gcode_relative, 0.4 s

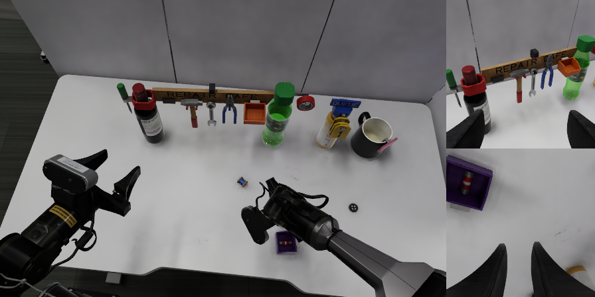R 263 -122 136, 28 -15 -95, 83 53 16, 18. L 244 217 342, 88 -33 -34, -35 -94 0, 68. Camera -4 -7 938, 46 5 -89, 12 -99 0

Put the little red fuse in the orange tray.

T1 G91 G1 X-34.0 Y-19.5 Z-49.4 A6.5 B11.8 C-14.9 S17.4
T2 G91 G1 X0.0 Y0.0 Z0.0 A0.0 B0.0 C0.0 S68.4
